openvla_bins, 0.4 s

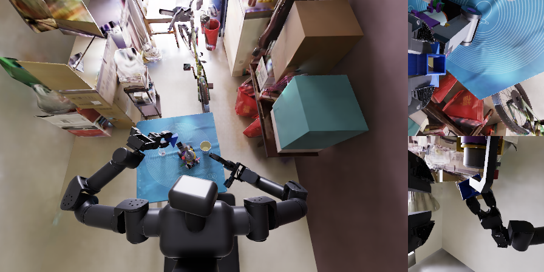R 48 119 1064, -84 -51 -16, 21 -5 -98, 27. L -215 18 1052, 44 -6 89, 38 -89 -24, 28. Camera 1341, -1 -35 -94

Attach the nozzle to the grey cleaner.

128 128 128 128 128 128 86 168 139 104 115 159 104 0
